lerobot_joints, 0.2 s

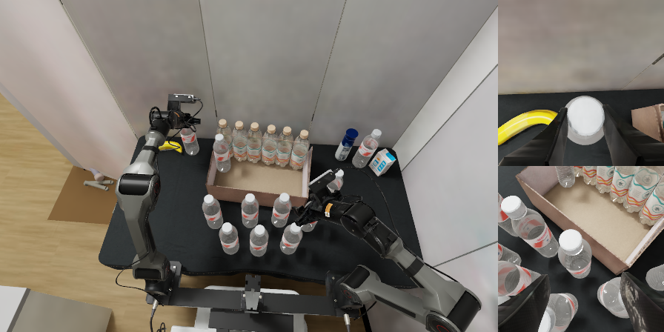R joints 43 54 -49 -5 49 6, 202 -143 264, 48 42 -77, 64 -77 -3, 63. L joints -1 114 -100 0 38 1, 553 307 215, 65 0 -76, -1 -100 0, 32. Camera -163 2 1057, 53 4 -85, 6 -100 0
{"right_j1.pos": 43.2, "right_j2.pos": 54.4, "right_j3.pos": -48.7, "right_j4.pos": -4.7, "right_j5.pos": 49.0, "right_j6.pos": 6.0, "right_grip.pos": 63, "left_j1.pos": -0.8, "left_j2.pos": 114.5, "left_j3.pos": -99.5, "left_j4.pos": -0.3, "left_j5.pos": 38.1, "left_j6.pos": 0.8, "left_grip.pos": 32}

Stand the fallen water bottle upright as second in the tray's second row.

{"right_j1.pos": 46.3, "right_j2.pos": 61.2, "right_j3.pos": -52.8, "right_j4.pos": -6.7, "right_j5.pos": 47.7, "right_j6.pos": 7.6, "right_grip.pos": 63, "left_j1.pos": -1.8, "left_j2.pos": 109.2, "left_j3.pos": -105.6, "left_j4.pos": 0.1, "left_j5.pos": 43.5, "left_j6.pos": 0.5, "left_grip.pos": 0}
